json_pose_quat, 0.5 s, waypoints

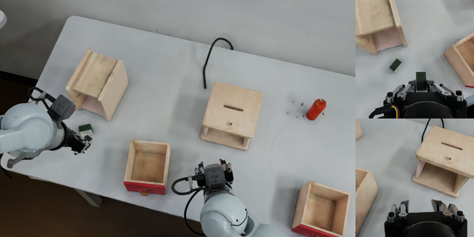R 441 -55 73, 63 15 -76, 35 -93 10, 50. L 396 291 122, 26 -10 -96, -37 -93 0, 22. Camera 109 -39 1094, 39 10 -91, 24 -97 0
{"right": {"position": [0.441, -0.055, 0.073], "rotation": [0.013, -0.920, -0.187, -0.344], "gripper": 0.050}, "left": {"position": [0.396, 0.291, 0.122], "rotation": [0.026, 0.972, -0.188, 0.136], "gripper": 0.022}}

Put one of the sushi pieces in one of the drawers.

{"right": {"position": [0.397, -0.097, 0.086], "rotation": [0.023, -0.910, -0.391, -0.138], "gripper": 0.057}, "left": {"position": [0.412, 0.166, 0.141], "rotation": [0.022, 0.977, -0.189, 0.100], "gripper": 0.000}}
